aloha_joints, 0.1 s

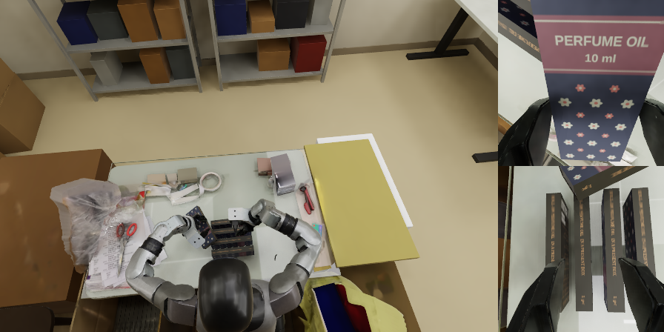R joints -67 -46 46 -10 32 58 58, 264 -17 145, -6 58 -81, 100 0 -8, 41. L joints -55 63 -48 6 26 -31 -57, 314 131 93, 29 -29 -91, -41 82 -39, 61. Camera -89 -46 1124, 54 -4 -84, -9 -100 -2
[-0.953, 1.095, -0.842, 0.107, 0.459, -0.547, -1.003, 0.75, -1.163, -0.799, 0.798, -0.179, 0.563, 1.009, 1.015, 0.50]

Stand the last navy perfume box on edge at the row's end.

[-0.839, 1.109, -0.757, -0.115, 0.453, -0.218, -0.955, 0.58, -1.209, -0.777, 0.759, -0.118, 0.603, 1.102, 1.017, 0.54]
